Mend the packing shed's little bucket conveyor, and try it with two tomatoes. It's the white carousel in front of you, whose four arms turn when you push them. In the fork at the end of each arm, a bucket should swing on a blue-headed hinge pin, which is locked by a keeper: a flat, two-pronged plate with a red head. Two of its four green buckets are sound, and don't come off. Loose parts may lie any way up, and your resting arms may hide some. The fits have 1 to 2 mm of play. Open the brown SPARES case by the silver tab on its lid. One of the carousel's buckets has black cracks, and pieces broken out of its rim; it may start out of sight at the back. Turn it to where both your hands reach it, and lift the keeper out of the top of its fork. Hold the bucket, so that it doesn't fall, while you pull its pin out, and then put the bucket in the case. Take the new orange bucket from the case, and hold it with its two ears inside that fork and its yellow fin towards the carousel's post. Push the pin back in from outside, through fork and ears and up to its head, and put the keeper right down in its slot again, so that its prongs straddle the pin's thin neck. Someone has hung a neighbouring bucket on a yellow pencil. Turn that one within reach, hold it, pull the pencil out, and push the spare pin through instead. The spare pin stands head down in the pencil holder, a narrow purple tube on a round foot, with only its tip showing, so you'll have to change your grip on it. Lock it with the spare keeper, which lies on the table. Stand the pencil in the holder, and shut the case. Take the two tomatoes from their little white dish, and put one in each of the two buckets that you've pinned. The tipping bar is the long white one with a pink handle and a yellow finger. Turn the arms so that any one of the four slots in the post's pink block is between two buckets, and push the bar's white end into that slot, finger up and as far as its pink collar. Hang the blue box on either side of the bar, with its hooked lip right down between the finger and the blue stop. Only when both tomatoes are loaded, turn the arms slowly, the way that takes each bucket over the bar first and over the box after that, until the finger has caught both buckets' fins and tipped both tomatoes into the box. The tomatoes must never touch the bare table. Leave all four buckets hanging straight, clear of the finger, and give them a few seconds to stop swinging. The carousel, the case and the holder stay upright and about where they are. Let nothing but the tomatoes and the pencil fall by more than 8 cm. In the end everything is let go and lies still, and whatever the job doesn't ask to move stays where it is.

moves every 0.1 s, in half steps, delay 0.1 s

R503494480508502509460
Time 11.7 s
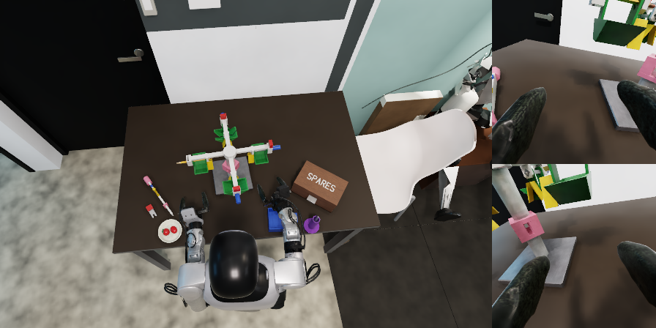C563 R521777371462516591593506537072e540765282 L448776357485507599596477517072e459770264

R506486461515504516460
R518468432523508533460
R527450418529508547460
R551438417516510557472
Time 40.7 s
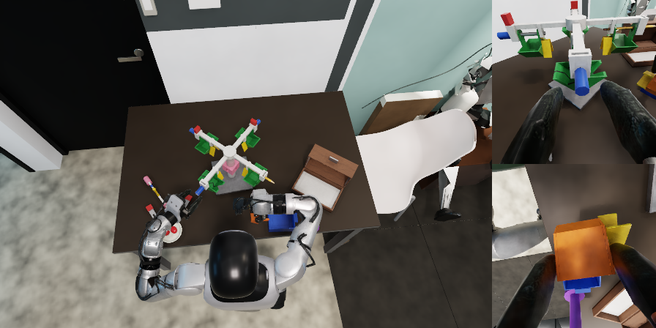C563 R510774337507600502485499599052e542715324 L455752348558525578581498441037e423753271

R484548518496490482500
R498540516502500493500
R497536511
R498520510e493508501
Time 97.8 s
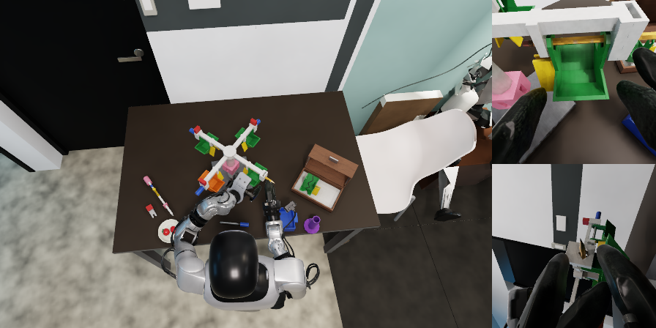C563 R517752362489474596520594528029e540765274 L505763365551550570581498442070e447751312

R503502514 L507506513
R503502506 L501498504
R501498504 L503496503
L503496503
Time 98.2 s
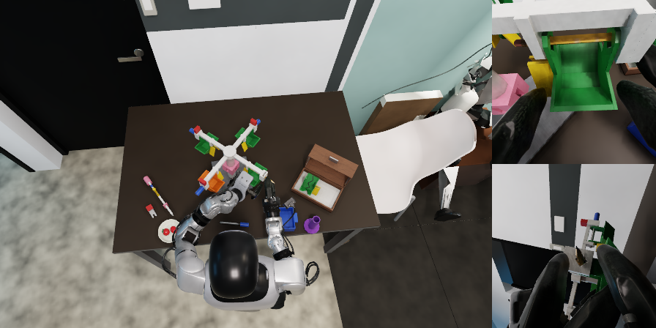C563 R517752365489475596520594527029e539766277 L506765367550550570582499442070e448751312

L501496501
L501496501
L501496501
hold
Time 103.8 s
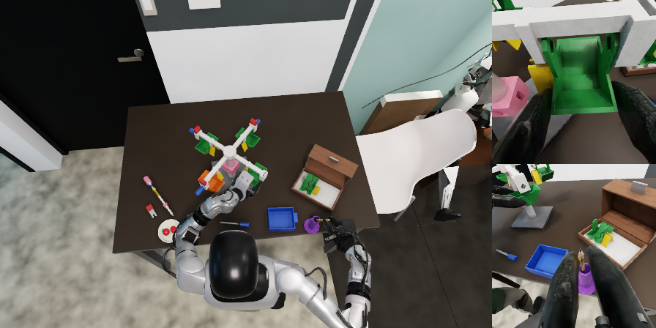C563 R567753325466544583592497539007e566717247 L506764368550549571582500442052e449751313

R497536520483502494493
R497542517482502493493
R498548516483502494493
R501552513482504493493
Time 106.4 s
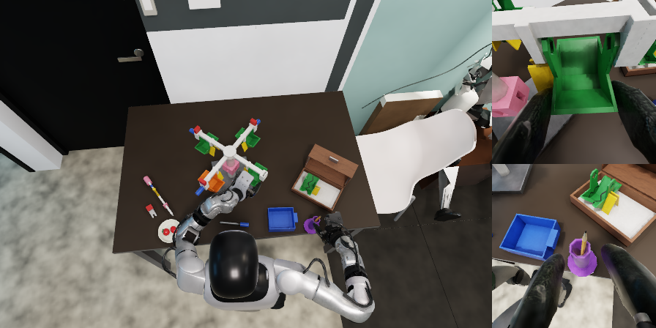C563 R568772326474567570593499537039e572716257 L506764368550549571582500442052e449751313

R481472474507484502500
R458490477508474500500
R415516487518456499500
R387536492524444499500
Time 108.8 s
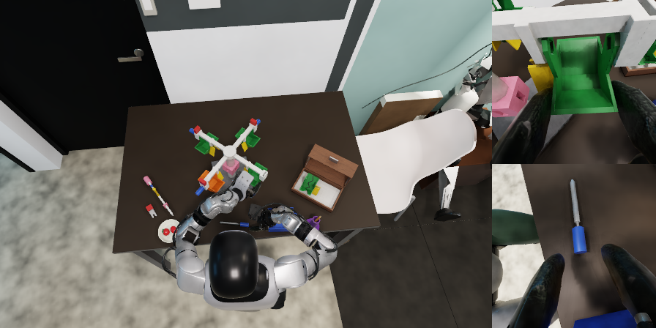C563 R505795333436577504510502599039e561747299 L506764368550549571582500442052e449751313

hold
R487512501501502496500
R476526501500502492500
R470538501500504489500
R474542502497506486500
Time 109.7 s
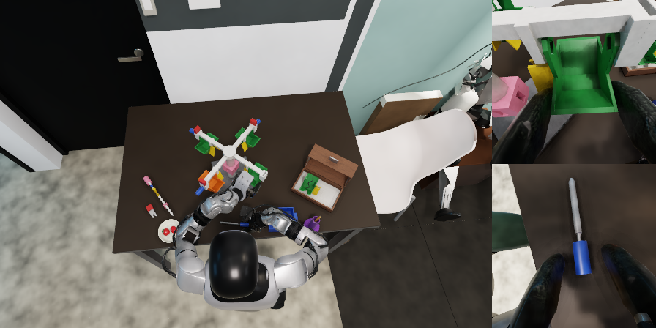C563 R498801333441581506511501599039e556750302 L506764368550549571582500442052e449751313

R503504500
hold
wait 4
R499500499500500500460
R499500499500500500460
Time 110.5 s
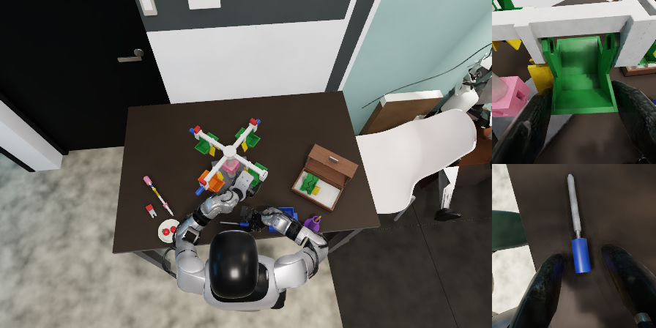C563 R499801333442581506512502599032e556750302 L506764368550549571582500442052e449751313

R499500499500500500474
R499500499499498501485
R499500499499498501485
R499500499500500500485
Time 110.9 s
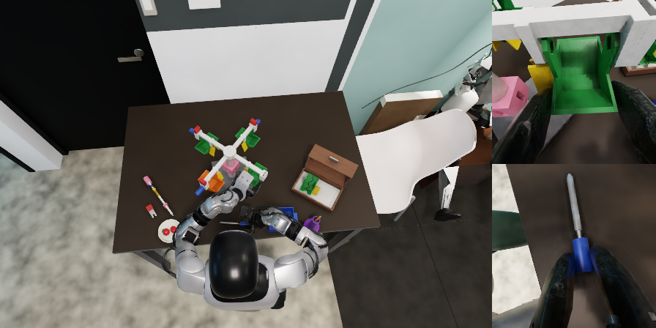C563 R499801333442581506512502599016e556750302 L506764368550549571582500442052e449751313

R500480500
R500458500
R507446499503502503490
R513444499507506504490
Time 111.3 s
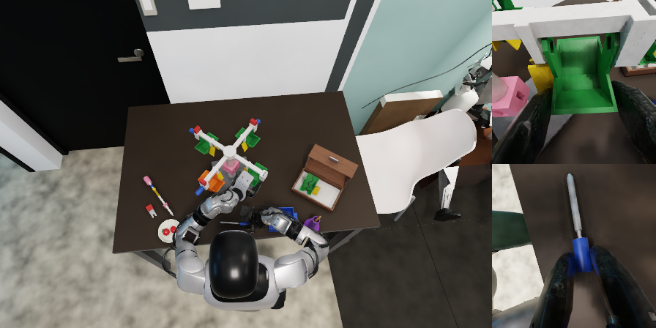C563 R499798333443582506512501599016e557749301 L506764368550549571582500442052e449751313

R535440494514518506490
R555434491521530507490
R585422499520546498490
R597408512516554490490
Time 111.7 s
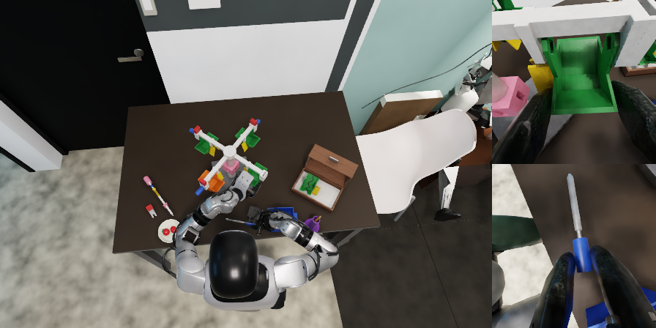C563 R507789330443580519525495597016e564746295 L506764368550549571582500442052e449751313

R608404529513548490490
R615408536510538493490
R614408549510524493490
R602404557507518493490
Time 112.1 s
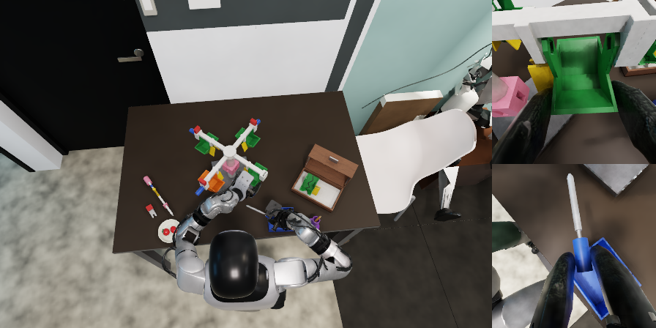C563 R525774334455581537548487587016e571739287 L506764368550549571582500442052e449751313

R582408562513512496490
R565412562517510497490
R539430554520508506490
R522442551521510510490
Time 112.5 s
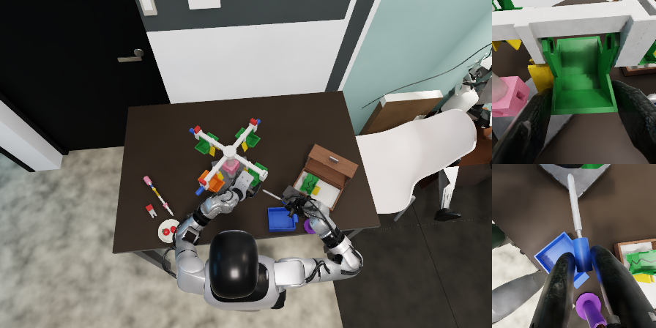C563 R538760343460580545553480583016e574729287 L506764368550549571582500442052e449751313

R509466533515508510490
R507480519510504504490
R508490509
R508492509
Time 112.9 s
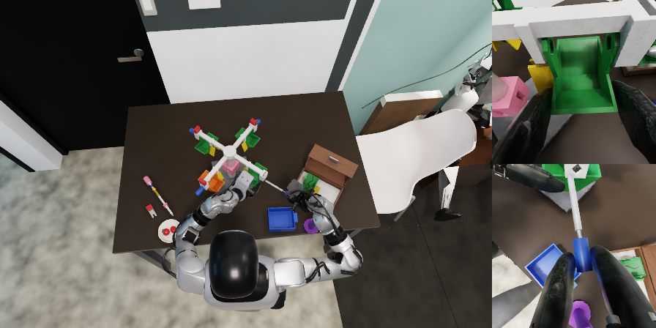C563 R539756347458575551556477580016e574728288 L506764368550549571582500442052e449751313

R510494507
R508494506
R507494504
R504496501
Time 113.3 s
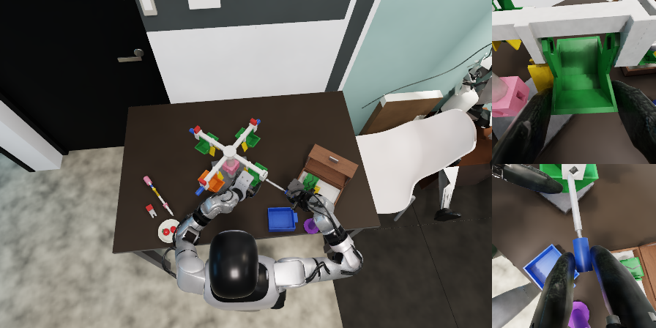C563 R539755348458574552556477579016e574728287 L506764368550549571582500442052e449751313

hold
hold
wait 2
R500502500497504497490
R500502500496508496490 L499500501
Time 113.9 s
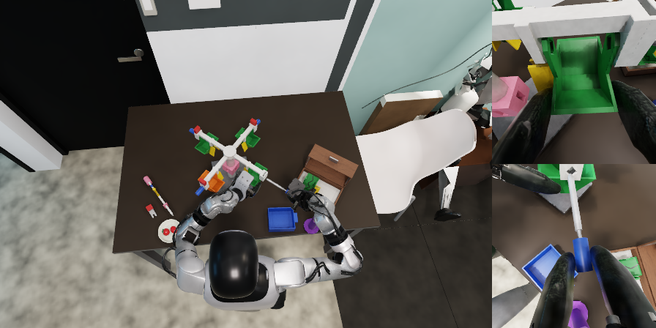C563 R540755348459574552557476579016e574728287 L506764368550549571582500442052e449751313

R496504501496506496490
R492506500
R490504504
R486502505
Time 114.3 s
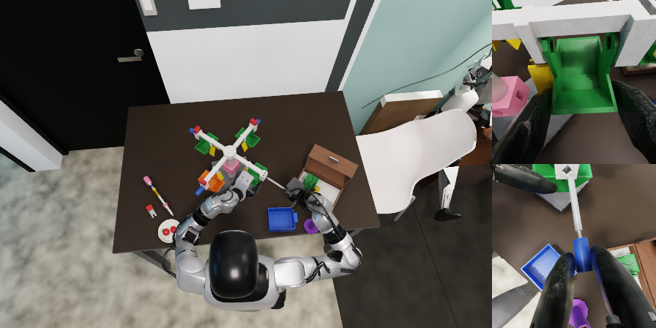C563 R540755349462576553559475577016e574727289 L506764368551549571582499442052e449751313

R483502508
R483504508
R483504508
R484504510
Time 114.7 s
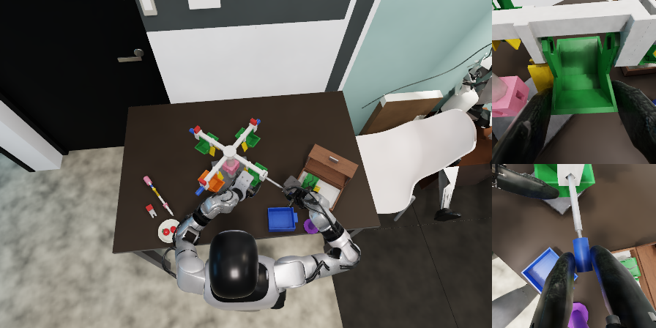C563 R537755350462576553558475578016e573728292 L506764368551549571582499442052e449751313

R484504510
R484504510
R484504510
R484502510
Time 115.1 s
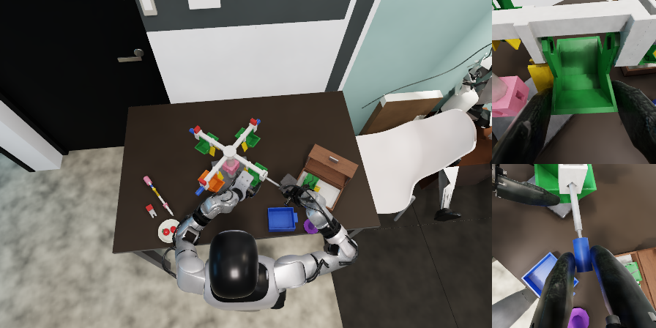C563 R535755352462576553558475578016e572728295 L506764368551549571582499442052e449751313

R484502510
R484504510
R483502511
R484502510
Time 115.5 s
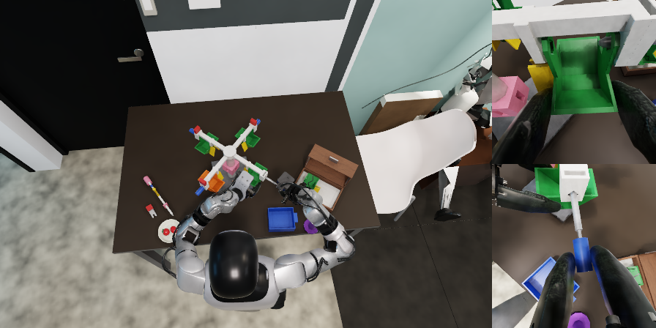C563 R532755354462576552558476578016e570729298 L506764368551549571581499442052e449751313

R487502510
R486502511
R486502511
R484502512
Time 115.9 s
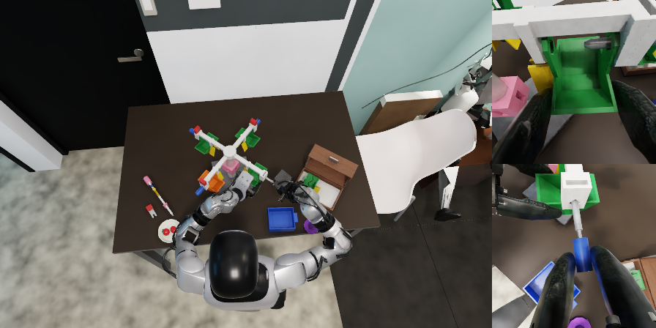C563 R530755355462576552558476578016e569729301 L506764368551549571581499442052e449751313

R486502511
R484500512e494492514
R486500511e496490513
R484502510
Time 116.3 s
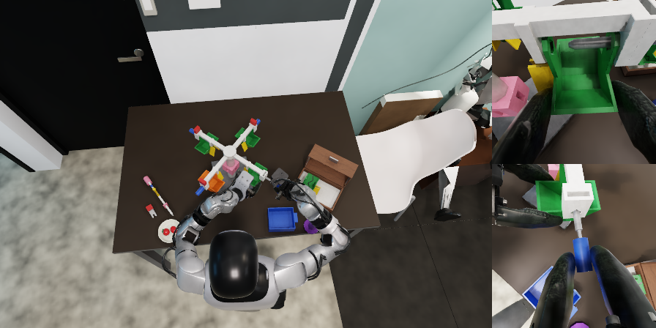C563 R528755357462576552558476578016e567729304 L506764368551549571582499442052e449751313

R484502510
R483502511
R484502512
R484500512
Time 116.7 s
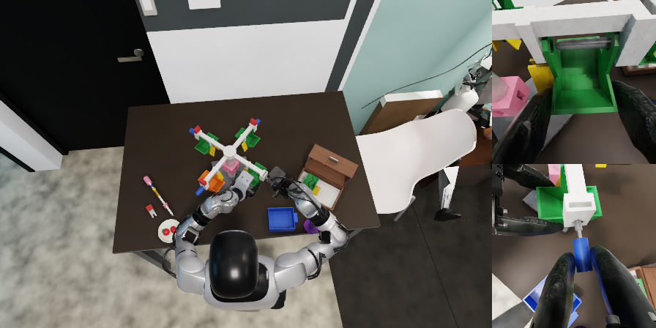C563 R525755359462576552558476578016e566728306 L506764368550549571582499442052e449751313

R486500514
R486500511
R486500514e493490513
R487500513e494488511
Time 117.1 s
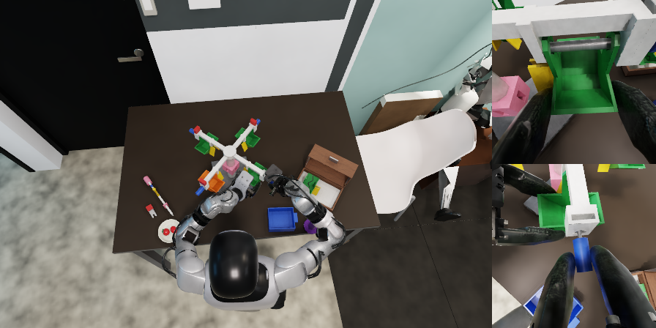C563 R523755361461576552558476578016e564728309 L506764368550549571582499442052e449751313

R490500507
R496500504
hold
hold
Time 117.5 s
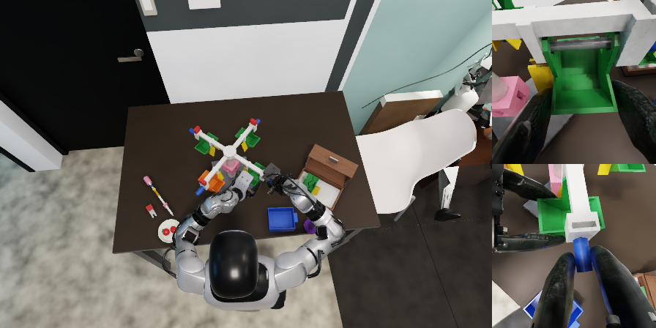C563 R522755362462576552558476578016e564727310 L506764368550549571582499442052e449751313

R499498501500500500521 L501500499500502500521
R499498501500500500521 L500500497500502500521
R506482489500500500517 L488488484500500500518
R510464476 L475478468
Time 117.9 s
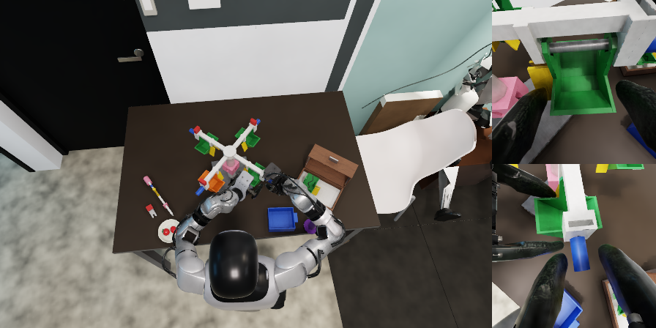C563 R522755362463577552559476577034e564726309 L506764368551549571581500442070e448751312

R512454472501498504500 L463468450
R505454473501498507500e517472480 L459466440
R475452485501502516500e496484507 L461476440499500496500
R448452498500506523500 L470490443497496494500
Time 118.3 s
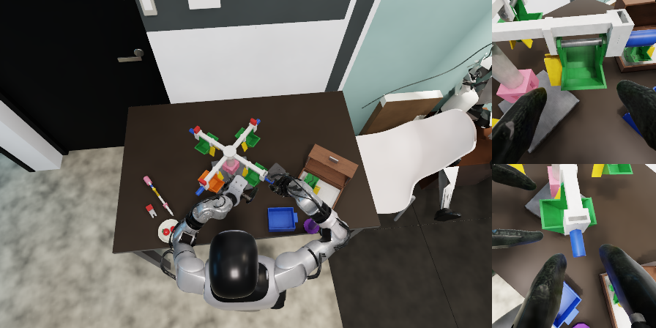C563 R525748359462576554560476576035e565724309 L500758360550548572582500443071e445753309

R408454520501510538500 L460512433495488489500
R399454539505516545500 L450526420492482486500e459540426
R385470553505522548500 L424544424485476487500e439536400
R382482564506532547500 L406550435480474488500
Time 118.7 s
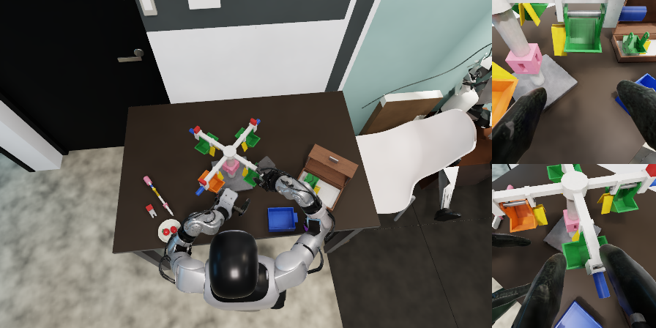C563 R505740364449562560570490570035e551728318 L490762347545549575587493452071e438759297

R384502562498540527500 L385556458473468490500
R392512558491546508500e393490531 L370554475473462490500
R414522538487540496500e415474521 L357544496470456490500
R440528527486536494500 L349540504466454488500
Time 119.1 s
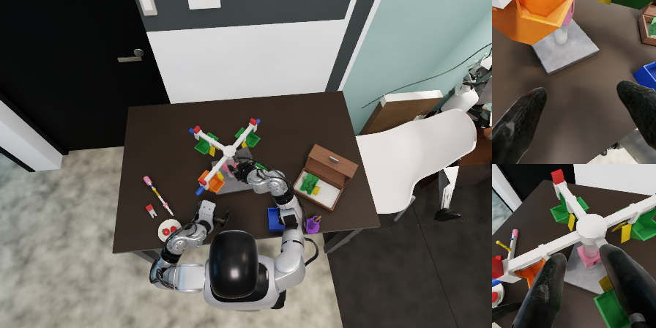C563 R487740374456557569584499554035e535733324 L472771340534558574594482470071e429759281

R464522509490518498500 L343534513462458489500
R483506503496506499500 L346536510456464487500
R494498500 L343538513458462494500
R493494498 L344540514460458502500
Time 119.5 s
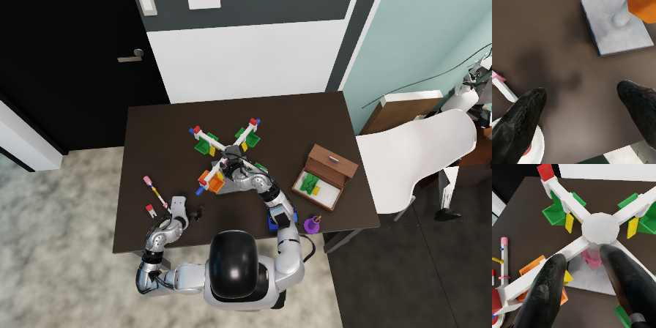C563 R482744376466562570590500543035e528730325 L445777343519572567597476498071e422752276

R492494497 L344544517466448514500
R490492496 L340554516470438524500
R492494497 L348568513470436526500
R493494498 L357574513471436525500
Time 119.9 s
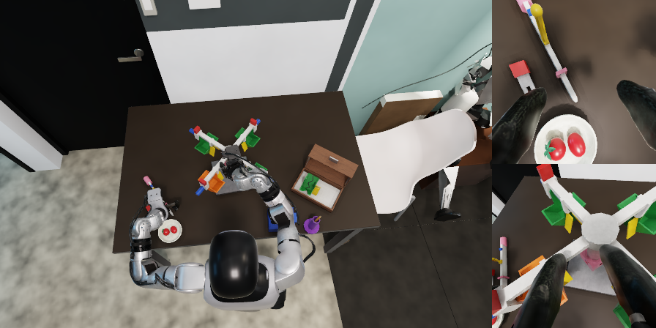C563 R482743376466562571590500543035e528730325 L417784349492583555593486535071e420746284

R494498497 L391572505473452518500
L415566493474466514500
L449544485481482510500
L471526484489492505500
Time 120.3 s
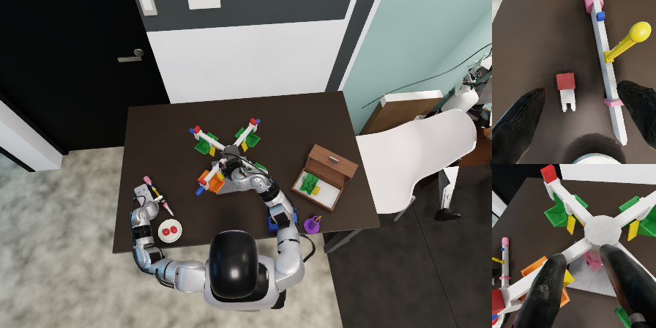C563 R481743376465562571590500544035e528730325 L404792351476587543584497554071e421745291

L486512486494496503500
L490506490
L490504493
L492504491
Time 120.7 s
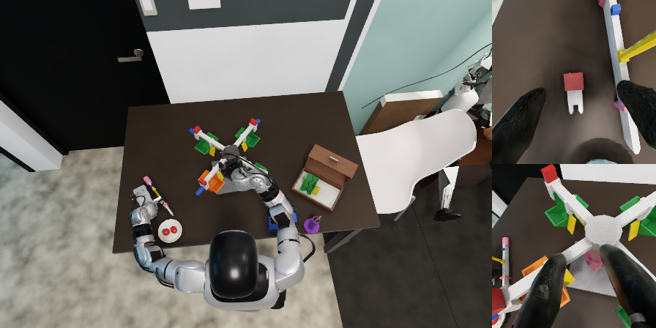C563 R481743376465562571590500544035e528730325 L402794351474588540583499556071e422745292

L492504491
L494502494
L497500497
L497500497
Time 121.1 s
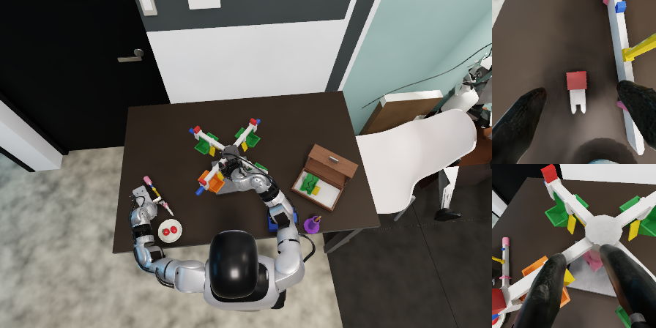C563 R481743376465562571590500544035e528730325 L402794350474588539583499556071e422745292

hold
hold
hold
R500520500500502503465 L499498501500500500475
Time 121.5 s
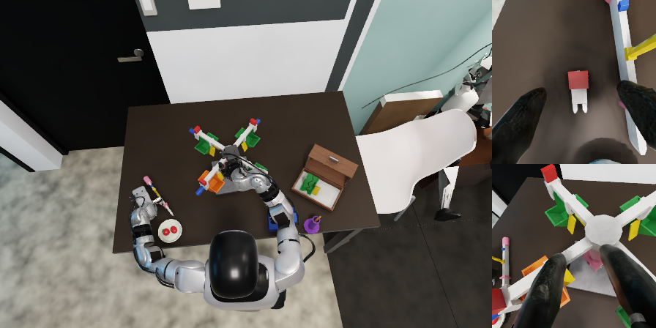C563 R481743376465562571590500544035e528730325 L402795349473588539582500557071e422745292

R500538500500502503465 L501498501500500500475
R496546501503500503478 L500498500500500500486
R493540501
R483524505506496500500
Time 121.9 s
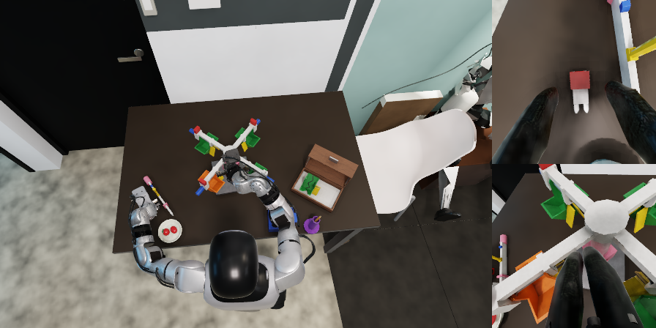C563 R481750375465562570590502544000e529734324 L401794349473588539582500557047e422745292

R476508509504496499500
R473500515501496499500
R473498518501496499500
R470494521
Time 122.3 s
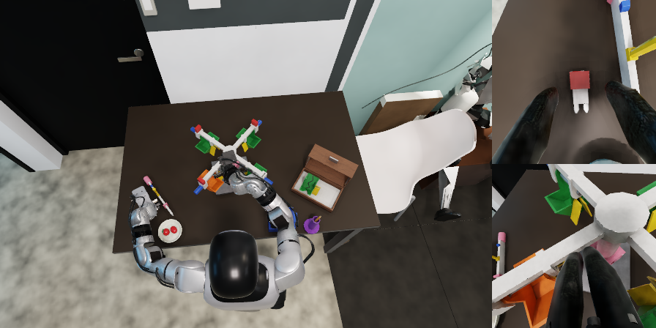C563 R478753376464562570589501546000e527734324 L401794349473588538582500557047e422745292

R470492524
R471492528503498503500
R474492531
R480490534
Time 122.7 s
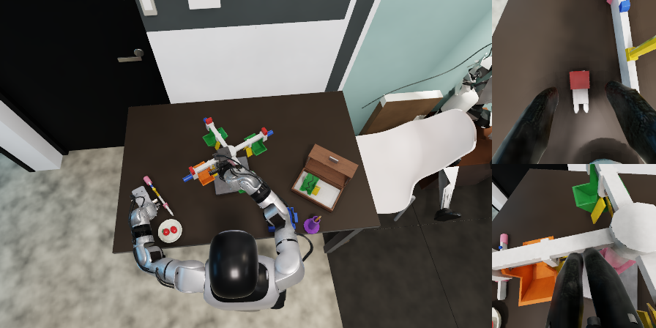C563 R473754380462563568588501547000e523731325 L401794349473588539582500557047e422745292

R484488535
R488486537507502502500
R492486541507502502500
R497482534506504500500
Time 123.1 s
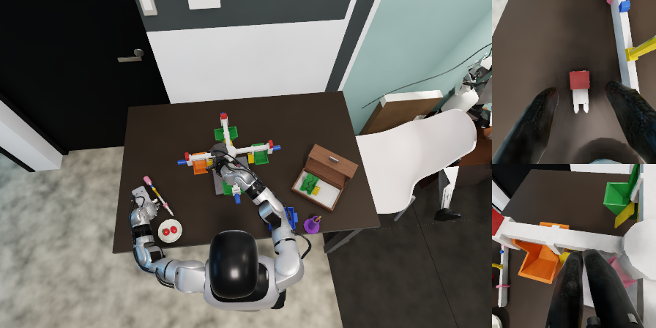C563 R470754384461563567588502548000e519726325 L401794349473588539582500557047e422745292

R502478528506504500500
R508462511506504500500
R511444500508504500500
R514430492508504500500
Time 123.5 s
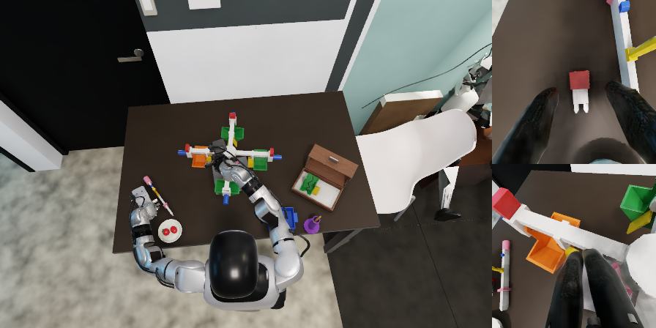C563 R469753386461564567588503548000e517722325 L401794349473588539582500557047e422745292

R514428489508502500500
R509454489
R502476493
R503488500
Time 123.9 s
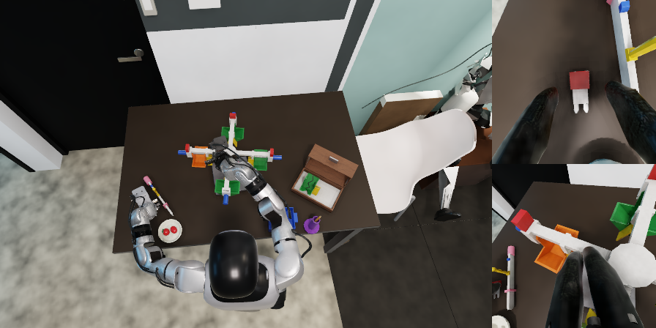C563 R471744384462561569588502547000e519721326 L401794349473588539582500557047e422745292

R503490503
R503490503
R503490503
R503494503
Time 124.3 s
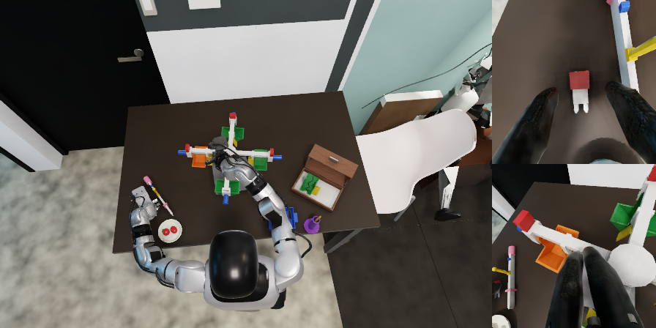C563 R471743384462561570588501547000e519721326 L401794349473588539582500557047e422745292

R501496501
hold
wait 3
L494518508
L490536515
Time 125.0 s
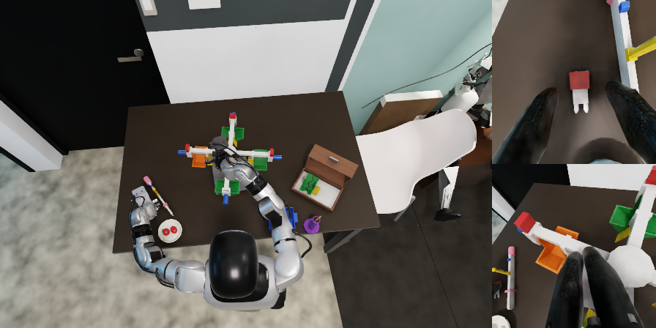C563 R471742384462561570588501547000e519720326 L401794350474588539582500557047e422745293

L483550517
L484558512497498500500
L487540504
L492524497
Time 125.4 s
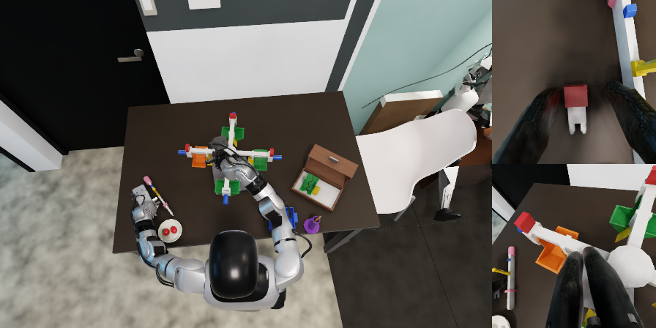C563 R471742384462561570588501547000e519720326 L400800354474588540582498557047e424745297

L497512494
L500508497
L503506500
L503506497
